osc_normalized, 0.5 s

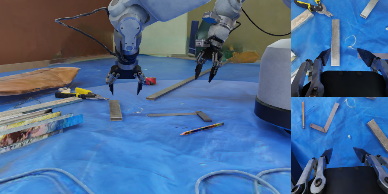R 252 -20 101, 19 33 -93, 87 -50 0, 70. L 442 244 76, 33 -47 -82, -81 -58 0, 81. Camera -7 979 266, 44 -87 -23, -89 -45 0

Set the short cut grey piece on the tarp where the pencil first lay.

[0.000, 0.000, 0.000, 0.000, 0.000, 0.000, -0.37, 0.039, 0.119, 0.010, 0.000, 0.000, 0.000, -0.59]
